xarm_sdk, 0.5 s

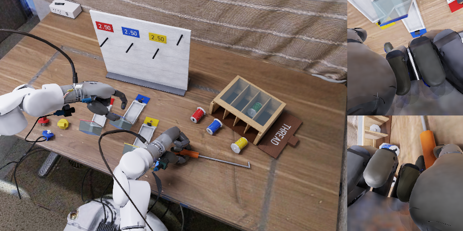R 497 -238 10, 16 -69 -71, -99 -10 -12, 18, tips -12 -153 232, -9 -175 232, 4 -138 136, 28 -137 128, 37 -151 114. L 498 7 147, -8 -37 -92, 98 12 -13, 33, tips -55 147 221, -54 188 222, -24 140 125, -1 144 121, 16 150 113. Camera 84 -330 901, 52 18 -84, 33 -94 0
right.set_servo_cartesian([497.2, -238.4, 10.1, -170.1, -44.1, -91.1])
right.set_gripper_position(164)
right.move_thumb(-11.9, -153.3, 232.2)
right.move_index(-8.7, -175.2, 232.0)
right.move_middle(3.6, -138.4, 135.9)
right.move_ring(28.3, -136.7, 127.7)
right.move_little(36.5, -150.9, 113.9)
left.set_servo_cartesian([498.3, 7.4, 147.4, -172.0, 20.9, 99.6])
left.set_gripper_position(299)
left.move_thumb(-55.2, 147.0, 221.3)
left.move_index(-53.5, 188.2, 222.4)
left.move_middle(-24.3, 140.5, 124.6)
left.move_ring(-0.7, 144.1, 121.2)
left.move_little(16.1, 150.3, 113.3)

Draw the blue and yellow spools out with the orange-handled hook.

right.set_servo_cartesian([497.2, -238.4, 10.1, -170.2, -44.0, -91.1])
right.set_gripper_position(0)
right.move_thumb(-11.9, -153.1, 232.4)
right.move_index(-8.8, -175.4, 232.1)
left.set_servo_cartesian([494.7, 0.5, 149.4, -172.4, 19.8, 98.4])
left.set_gripper_position(284)
